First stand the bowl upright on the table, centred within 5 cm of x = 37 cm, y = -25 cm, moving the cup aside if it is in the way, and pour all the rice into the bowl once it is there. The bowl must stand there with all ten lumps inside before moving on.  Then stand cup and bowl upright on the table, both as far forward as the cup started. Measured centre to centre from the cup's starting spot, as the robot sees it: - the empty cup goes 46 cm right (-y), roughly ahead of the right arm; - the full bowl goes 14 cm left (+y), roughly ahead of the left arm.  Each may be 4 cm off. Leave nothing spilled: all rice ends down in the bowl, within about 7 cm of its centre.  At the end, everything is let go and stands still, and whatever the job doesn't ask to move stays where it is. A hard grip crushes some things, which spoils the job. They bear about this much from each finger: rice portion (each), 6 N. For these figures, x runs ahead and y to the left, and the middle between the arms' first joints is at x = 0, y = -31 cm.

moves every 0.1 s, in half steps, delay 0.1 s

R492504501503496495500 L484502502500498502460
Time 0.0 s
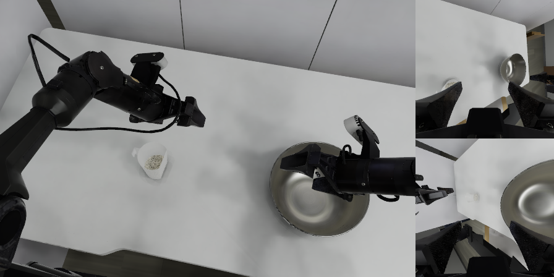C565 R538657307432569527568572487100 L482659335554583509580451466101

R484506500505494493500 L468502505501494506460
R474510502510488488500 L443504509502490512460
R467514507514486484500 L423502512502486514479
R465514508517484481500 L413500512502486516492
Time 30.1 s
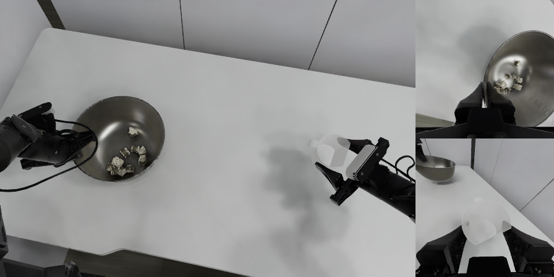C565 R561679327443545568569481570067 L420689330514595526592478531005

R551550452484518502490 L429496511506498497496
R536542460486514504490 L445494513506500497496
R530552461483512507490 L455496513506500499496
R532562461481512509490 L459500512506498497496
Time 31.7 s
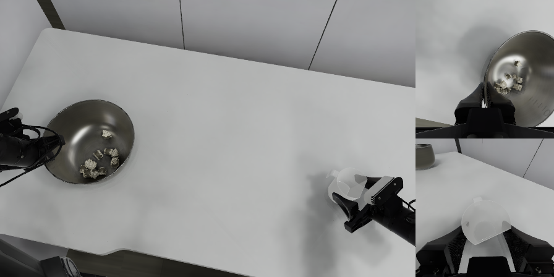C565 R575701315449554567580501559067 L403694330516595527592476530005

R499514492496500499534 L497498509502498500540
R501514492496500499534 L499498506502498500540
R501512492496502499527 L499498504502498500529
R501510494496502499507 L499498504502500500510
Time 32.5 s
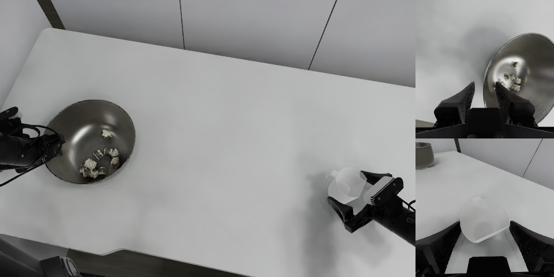C565 R576702315450554568581501559099 L403694330517594528592475531045

R502504486492504503500 L496488499
R507498479490506504500 L495476495504498501500
R518480461487516506500 L490444485508498501500
R526462447483522509500 L486416476510498502500
R527446439485526506500 L489406465510498502540
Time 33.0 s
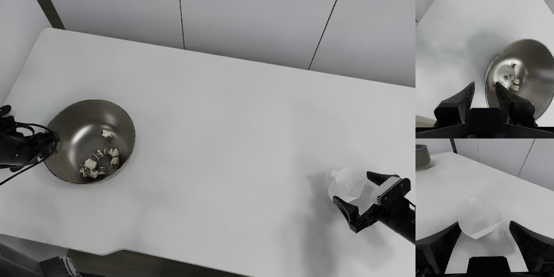C565 R579698314454555570584502554099 L401689330515594532591475532045

R525436439488526502500 L491404465509500505540
R517444451493518495500 L494426473507500505540
R508456460495514493500 L497448480505500503522
R500480474495508495500 L500474488500500502509
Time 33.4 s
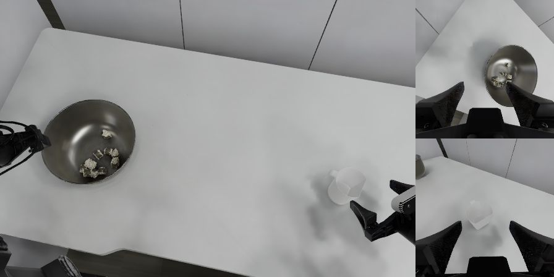C565 R584687307463556574590502543099 L399675326512592538592475531095

R497498482494506501500 L501486492
R496508486494504503500 L499492496
R496510488494502503500 L500492498
R494510489494502503500 L500492498
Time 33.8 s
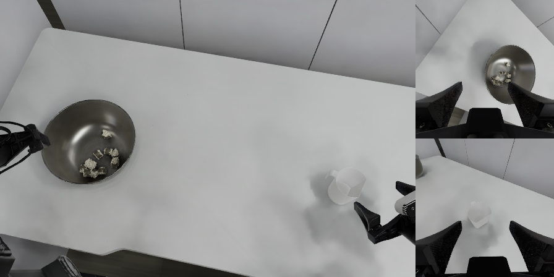C565 R585684305466557575591500542099 L399674325512592538592475531099

R494510489494502503500 L502494498
R494510489494502503500 L501494496
R494510489494502503500 L501494496
R492510489494502503500 L501494496
R492510489494502503500 L501494496
R493510491 L501494496
R493510491 L502496498
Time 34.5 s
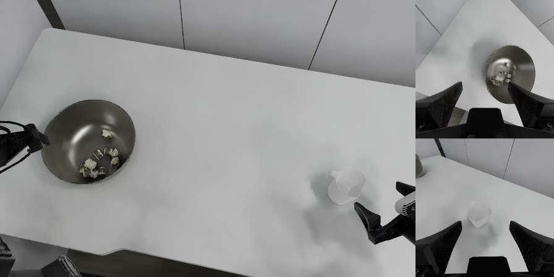C565 R585684305466557575591500542099 L399673325512592538592475531099

R493510491
R493510491
R493510491
R495510491
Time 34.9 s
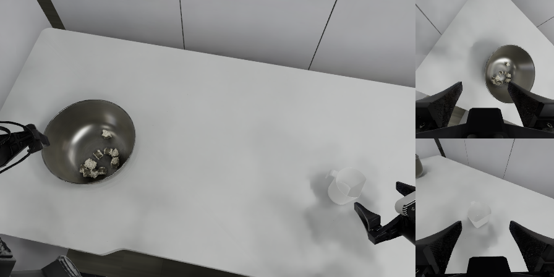C565 R585684305466557575591500541099 L399673324512592538592475531099

R495508493
R497504494
R497504496
R497502496
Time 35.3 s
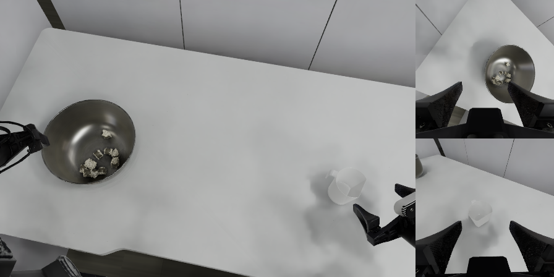C565 R584685304466558574591501541099 L399673324512592538592475531099

R497502496
R497502496
R497504496
R497504496
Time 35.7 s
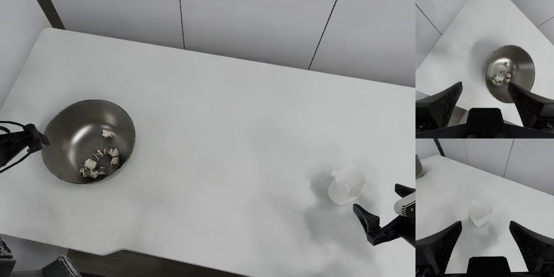C565 R584685304466558574591501541099 L399673324512592538592476531099

R497502496
R497502496
R497504496
R497504496
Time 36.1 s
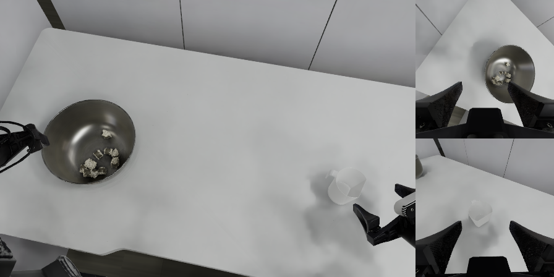C565 R584685304466558574591501541099 L399673324512592538592476531099

R497504496
R497502496
R497502496
hold
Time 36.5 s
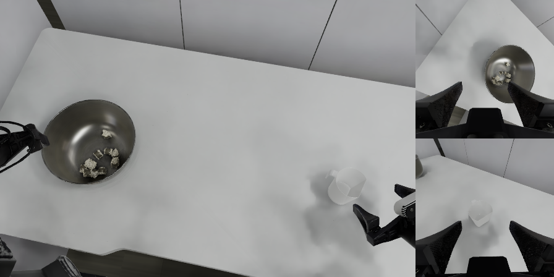C565 R584685304466558574591502541099 L399673324512592538592476531100

done
